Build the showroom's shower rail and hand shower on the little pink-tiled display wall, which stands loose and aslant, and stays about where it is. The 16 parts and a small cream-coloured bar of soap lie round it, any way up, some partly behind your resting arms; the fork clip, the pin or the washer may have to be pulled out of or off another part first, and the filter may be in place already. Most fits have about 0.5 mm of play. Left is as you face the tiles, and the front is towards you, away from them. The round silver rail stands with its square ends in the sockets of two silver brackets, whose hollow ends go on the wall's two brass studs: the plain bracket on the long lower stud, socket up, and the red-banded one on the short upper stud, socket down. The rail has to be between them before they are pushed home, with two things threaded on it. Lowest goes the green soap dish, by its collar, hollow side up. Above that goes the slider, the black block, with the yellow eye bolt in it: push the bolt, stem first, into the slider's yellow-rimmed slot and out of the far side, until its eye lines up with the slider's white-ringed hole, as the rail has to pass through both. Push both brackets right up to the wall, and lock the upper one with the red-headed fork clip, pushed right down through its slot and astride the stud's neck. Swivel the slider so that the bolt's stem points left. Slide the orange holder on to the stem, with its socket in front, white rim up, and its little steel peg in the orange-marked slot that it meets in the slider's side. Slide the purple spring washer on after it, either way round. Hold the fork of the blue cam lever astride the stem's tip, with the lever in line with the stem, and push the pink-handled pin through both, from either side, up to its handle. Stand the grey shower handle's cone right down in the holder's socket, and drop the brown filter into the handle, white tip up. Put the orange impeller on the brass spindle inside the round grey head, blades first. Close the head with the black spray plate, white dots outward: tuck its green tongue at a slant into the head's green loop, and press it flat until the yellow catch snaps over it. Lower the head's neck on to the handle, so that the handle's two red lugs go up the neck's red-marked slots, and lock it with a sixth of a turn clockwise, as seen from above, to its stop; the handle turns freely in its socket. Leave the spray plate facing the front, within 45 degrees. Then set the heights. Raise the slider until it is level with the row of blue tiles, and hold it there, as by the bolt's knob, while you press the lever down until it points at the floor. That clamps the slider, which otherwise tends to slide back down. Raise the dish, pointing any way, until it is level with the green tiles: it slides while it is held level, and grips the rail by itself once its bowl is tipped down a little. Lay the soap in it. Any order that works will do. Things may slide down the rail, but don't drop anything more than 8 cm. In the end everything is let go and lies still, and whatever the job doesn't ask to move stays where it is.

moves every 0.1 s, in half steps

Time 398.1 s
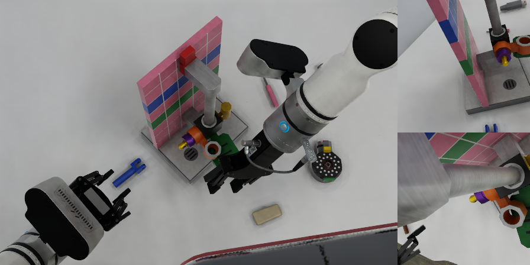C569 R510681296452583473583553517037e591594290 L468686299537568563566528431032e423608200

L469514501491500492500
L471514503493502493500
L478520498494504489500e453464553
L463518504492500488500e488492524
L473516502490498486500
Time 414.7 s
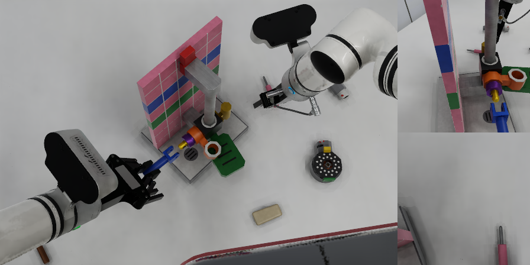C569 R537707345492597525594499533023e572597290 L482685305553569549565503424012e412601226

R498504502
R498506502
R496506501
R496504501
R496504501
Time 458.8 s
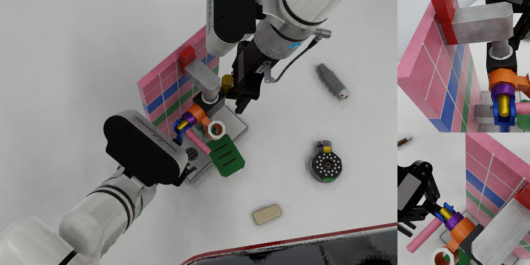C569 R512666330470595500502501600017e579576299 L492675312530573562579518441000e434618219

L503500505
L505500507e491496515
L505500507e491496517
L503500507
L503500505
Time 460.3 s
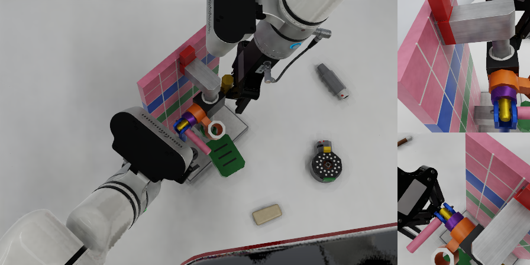C569 R512666330470595500502501600017e579576299 L493677313529573562579518442000e433617223

L504494503
R500500498500500500514 L504494503
R500500498500500500512 L504496503
R500500498500498500509 L502496502
R505504493
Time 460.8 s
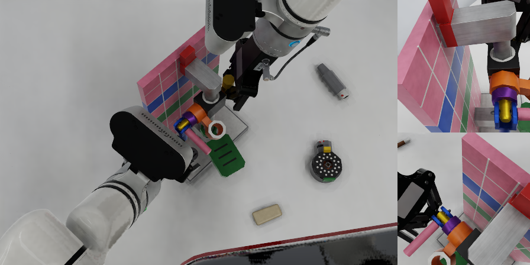C569 R512665331469595501502500600027e579576299 L493676313529573562579518442000e432617223

R505504493
R503502494
R507490495 L497496493
R509480497 L492492488
R510472502 L487492484
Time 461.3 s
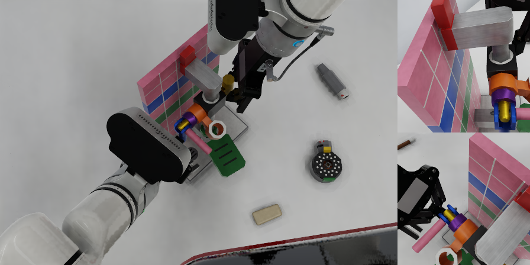C569 R513663330469595499501501600027e580575299 L493674313530572563579518441000e431617222

R509480506 L486498486
R510478504502502498500 L483504483
R510474502500504498500 L481504481
R510476504 L481506481
R510482500500514498500 L480502476
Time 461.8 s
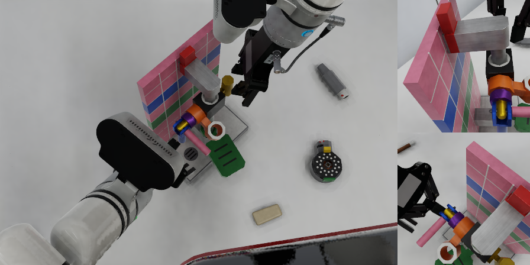C569 R514658329470595500505501600027e583571300 L491671310531571563579518441000e429615219

R512484492501524496500 L480496474
R513490494503518496500 L482500477
R512498490503520496500 L481502479
R511504482503530496500 L480500476
R508504487502518498500 L483502483
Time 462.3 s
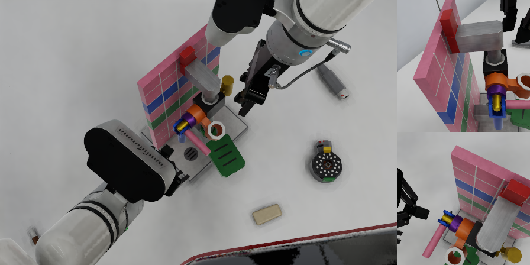C569 R516657325474596506527501596027e587569300 L489668306531571563579518441000e427614216

R506508489502512498500 L486510487
R506514487502520498500 L489512492
R504518478500520498500 L489512492
R503518482502518498500 L491512492
R501520482502516498500e503522496 L491512492
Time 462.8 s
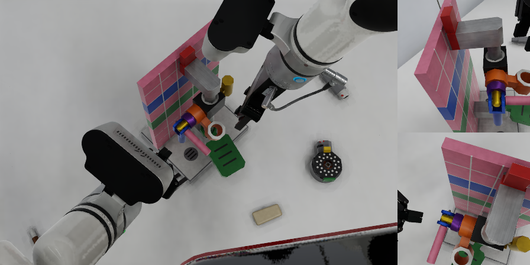C569 R517660321476596512544500590027e588570299 L489668306530572563579518441000e426614215

R500522478500516500500e501524496 L493508495
R501520480500516500500 L494506497
R501520482502514498500 L496504499
R499522482502514500500
R502524478500512500500
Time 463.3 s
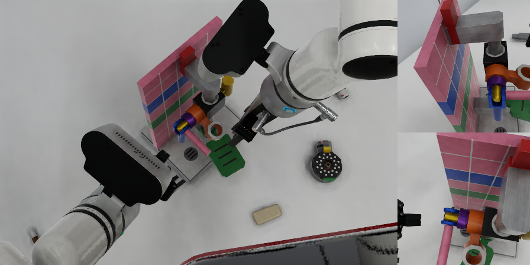C569 R517665316478596516558499582027e587575299 L488669305530573562579517442000e426614215

R501524480500514500500
R500516486502510498500
R501516484502508498500
R501520484502512500500
R499524480500514500500
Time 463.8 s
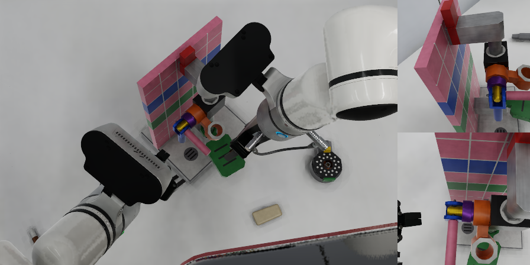C569 R517670312481596520567499574027e585579298 L488669305530573562579518442000e426614215

R499522480500514500500
R499518484502510500500
R501516484502510500500
R500516486500510500500
R500516486500508500500
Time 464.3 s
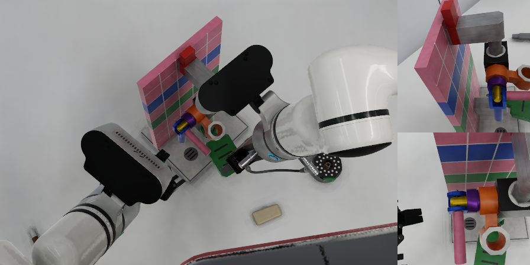C569 R517674308482596522575499566027e583584296 L488669305530573562579518442000e426614215

R502514488502510500500
R502514488502508500500
R500512488500506500500
R502510490500506500500
R501508494
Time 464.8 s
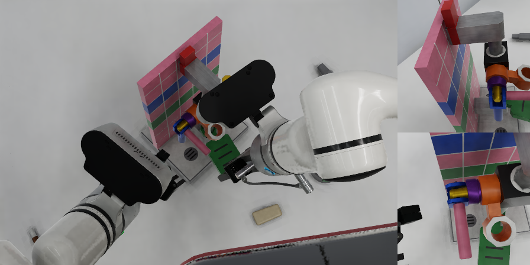C569 R517677306483596524579499561027e582587295 L488669305530573562579518442000e426614215

R501508494500504498500
R501506494502508500500
R501506494502506500500e497518491
R501506494500504500500
R501506494500504500500
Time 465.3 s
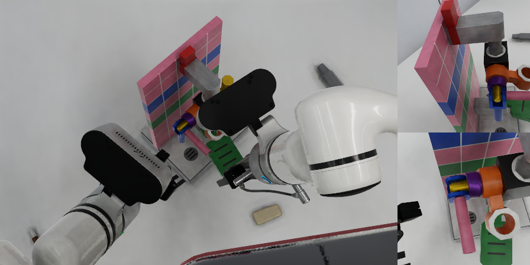C569 R517678304484595525582499557027e581590294 L488669305530573562579518442000e426614215

R501506496502504500500
R503506496502504500500
R501504496
R503504496500504500500
R501504496
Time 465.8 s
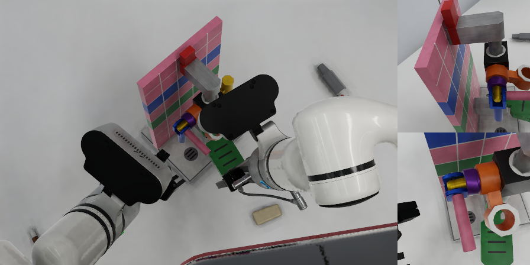C569 R517679303485595526585499553027e580592293 L488669305530573562579518442000e426614215

R501504496500502500500
R501504496500504500500
R503506496
R503506496502502498500
R502504498502504498500
